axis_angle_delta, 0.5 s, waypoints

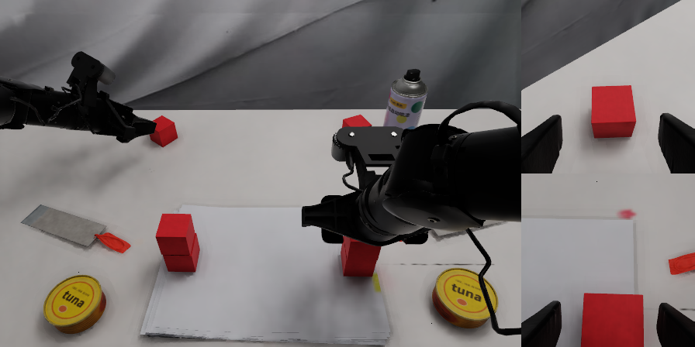R 326 -124 90, 47 0 -88, -3 -100 -1, 66. L 608 245 73, 62 -54 -58, -66 -75 -1, 69. Camera 10 -13 488, 73 4 -69, 1 -100 -4

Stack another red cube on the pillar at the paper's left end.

right position: 8.5 -0.9 1.7; rotation: -0.20 -0.67 -0.71 14.4
left position: 2.7 -2.5 -3.9; rotation: -0.40 -0.07 0.91 0.4; gripper: 7.0
